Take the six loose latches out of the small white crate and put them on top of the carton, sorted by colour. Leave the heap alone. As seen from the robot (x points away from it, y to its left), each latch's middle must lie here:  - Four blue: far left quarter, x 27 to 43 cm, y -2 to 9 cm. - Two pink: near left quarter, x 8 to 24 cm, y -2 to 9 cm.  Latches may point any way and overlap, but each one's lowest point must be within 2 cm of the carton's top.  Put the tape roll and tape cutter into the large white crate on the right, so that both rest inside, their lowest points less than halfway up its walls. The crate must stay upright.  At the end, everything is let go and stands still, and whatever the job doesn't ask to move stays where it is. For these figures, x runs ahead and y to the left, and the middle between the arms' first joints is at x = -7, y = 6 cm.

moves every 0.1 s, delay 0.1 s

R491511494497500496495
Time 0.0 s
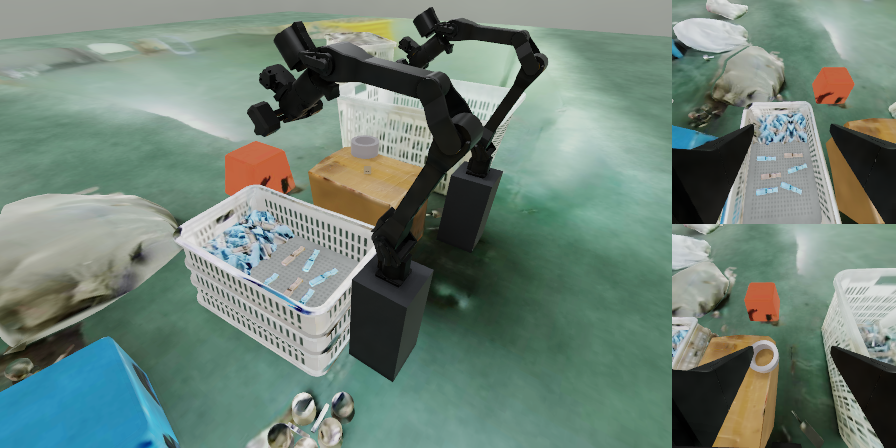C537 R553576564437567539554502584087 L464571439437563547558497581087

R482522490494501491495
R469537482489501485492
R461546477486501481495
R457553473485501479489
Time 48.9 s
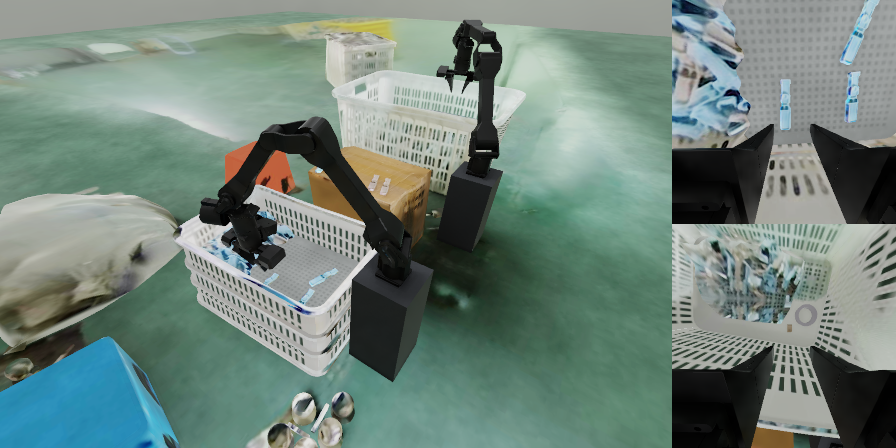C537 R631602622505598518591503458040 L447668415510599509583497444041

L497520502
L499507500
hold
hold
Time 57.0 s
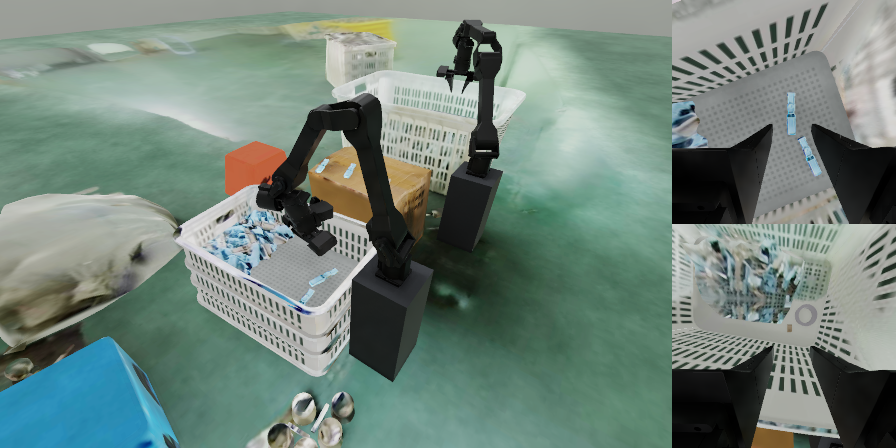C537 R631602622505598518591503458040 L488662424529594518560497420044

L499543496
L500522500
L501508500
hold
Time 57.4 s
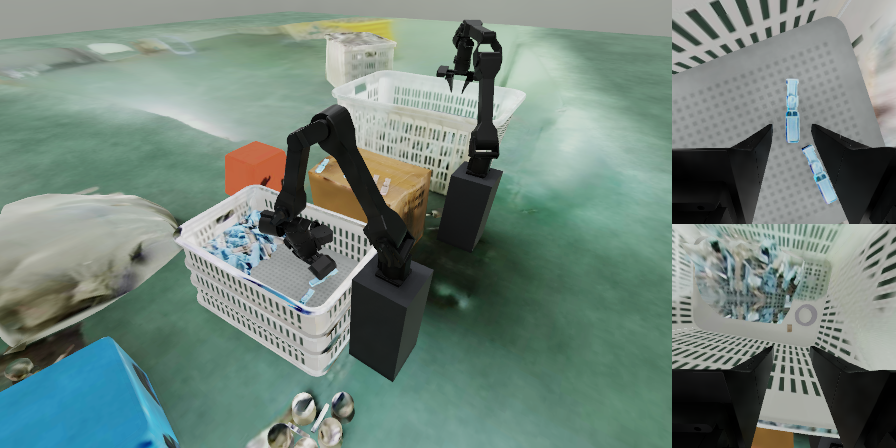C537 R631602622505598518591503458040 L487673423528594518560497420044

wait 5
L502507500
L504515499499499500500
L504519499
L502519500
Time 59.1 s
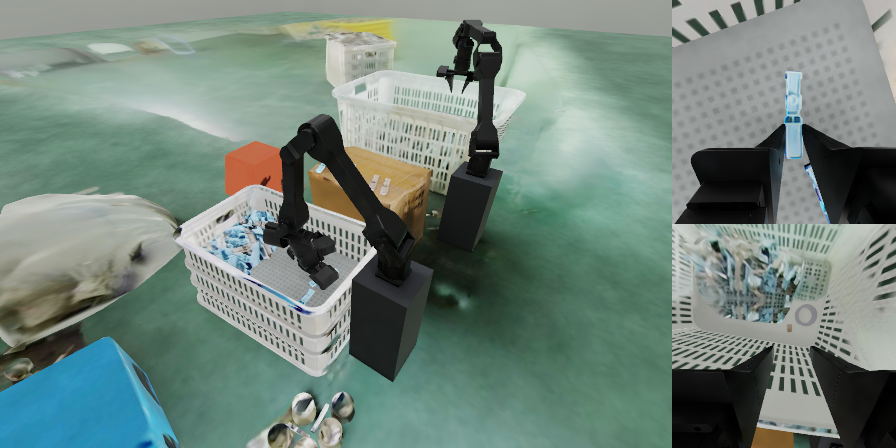C537 R631602622505598518591503458040 L489683423528594517560496420015

hold
hold
hold
hold
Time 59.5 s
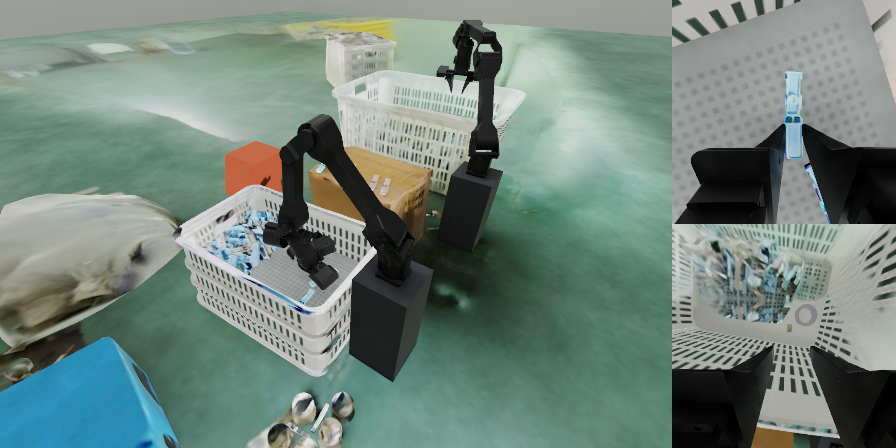C537 R631602622505598518591503458040 L489683423529594517560496420015

hold
L501486500501500501490
L501473499
L501452501
L500438502
L500432509
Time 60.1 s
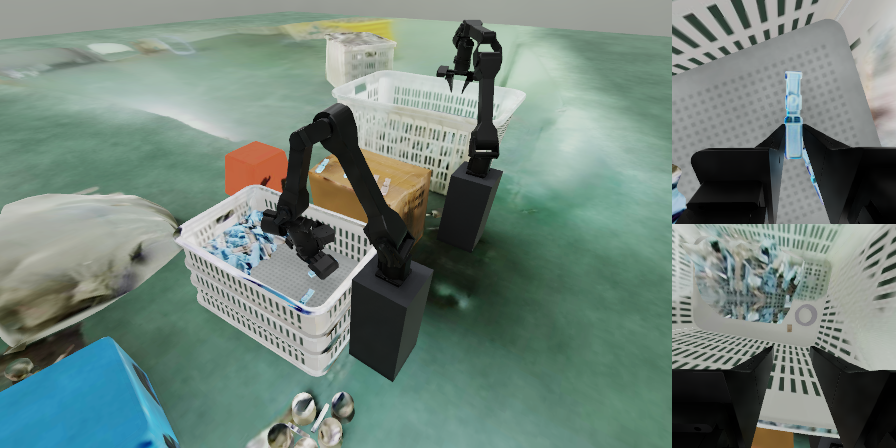C537 R631602622505598518591503458040 L488666423527594518561497420015

L501432516
L501437530501498500490
L503443539501496499490
L504454552501490500490
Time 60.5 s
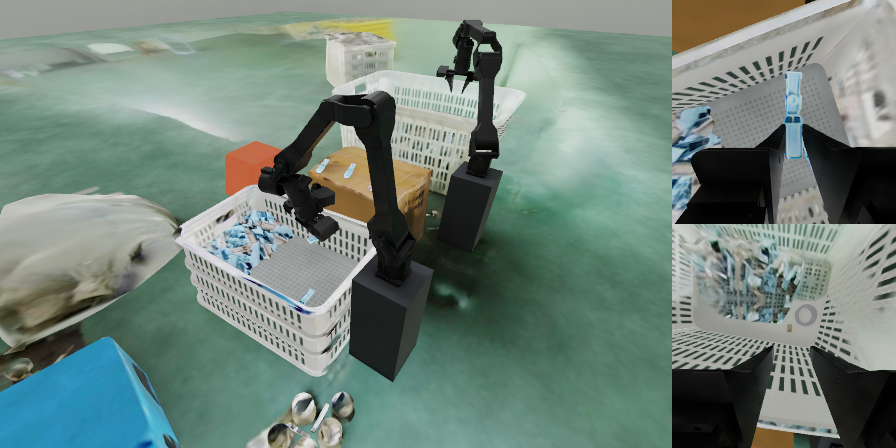C537 R631602622505598518591503458040 L489641434527594519562498422015

L506463558501486500490
L507475565502484500490
L507483567502484499490
L507489569501484499490
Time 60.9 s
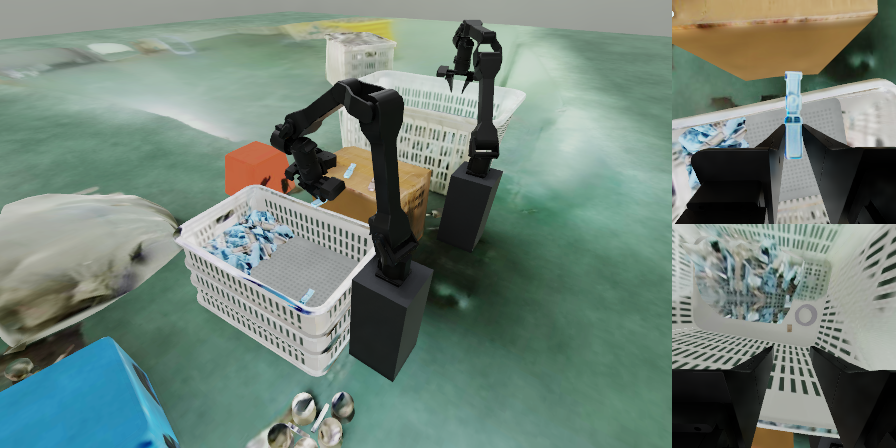C537 R631602622505598518591503458040 L491630459523594525577498436015

L507491570501483500490
L507493569501483500490
L507493569502484500490
L506494569502484500490
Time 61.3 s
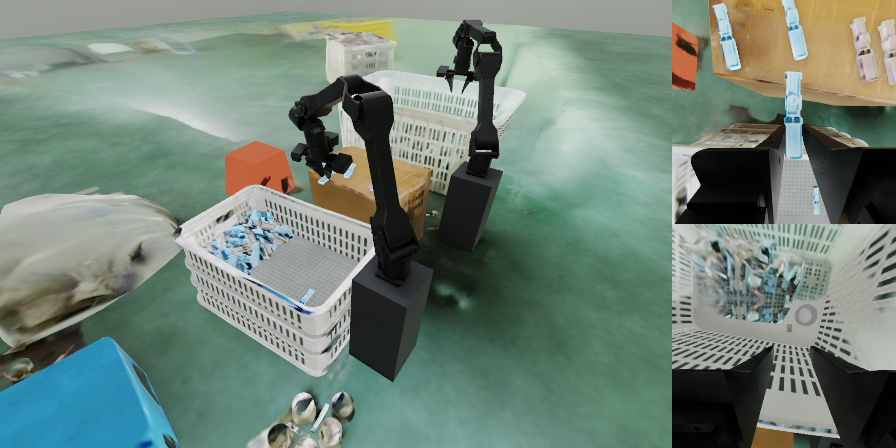C537 R631602622505598518591503458040 L494627487516594531590499456015

L507494568501484500490
L506506559500489500490
L505517549500494500490
L502525530
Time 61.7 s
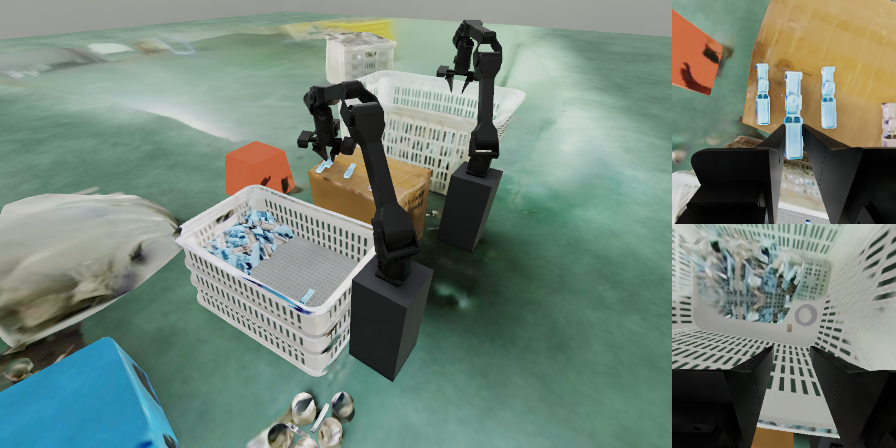C537 R631602622505598518591503458040 L496630511510594533595500470015

L502524514
L501515504500500500516
L500506501500500500516
L501501501500501500514
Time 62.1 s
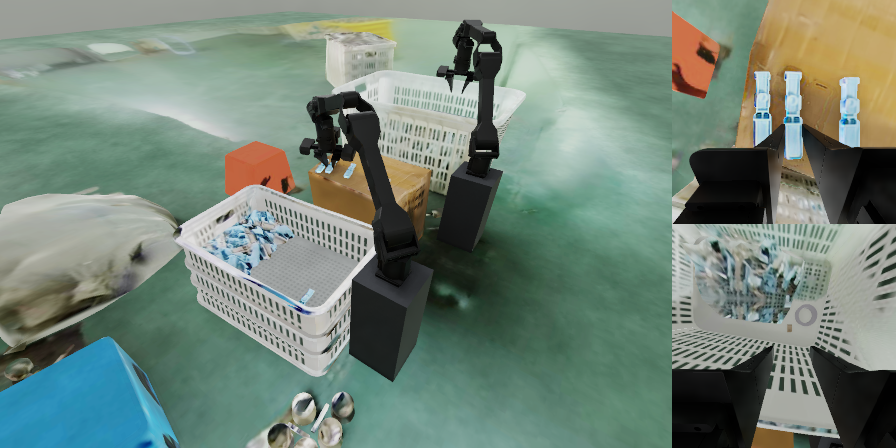C537 R631602622505598518591503458040 L496636514510594533596500471034

hold
hold
hold
hold
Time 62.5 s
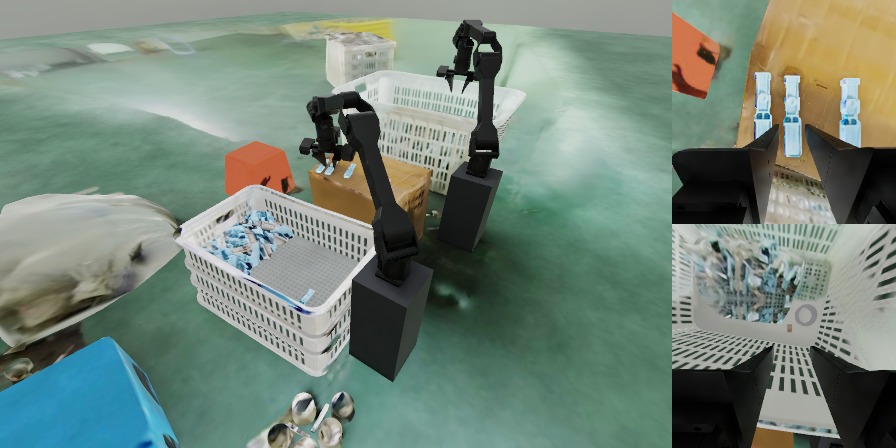C537 R631602622505598518591503458040 L496636515510594533596500471029

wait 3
L498489492
L497479485
L492480460
L488486440499501500500
L486498428496503501505
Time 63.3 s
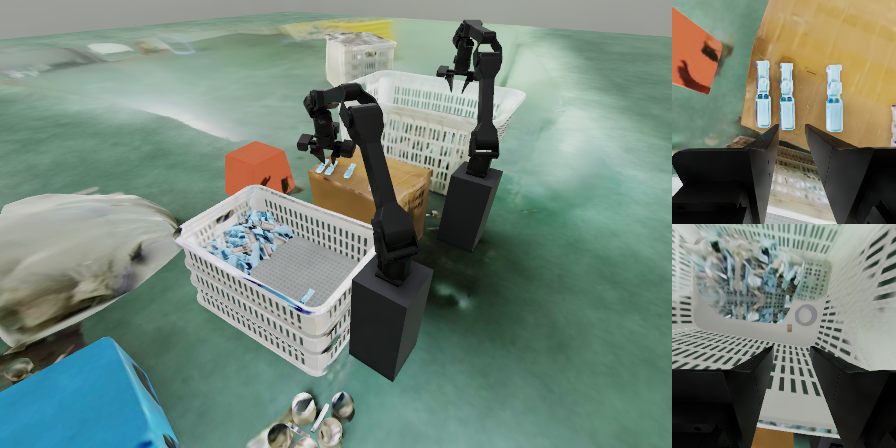C537 R631602622505598518591503458040 L493629500511594532595499470029

L485503427495504502505
L486507427495504502505
L485508427495504501500
L485507428495504501500
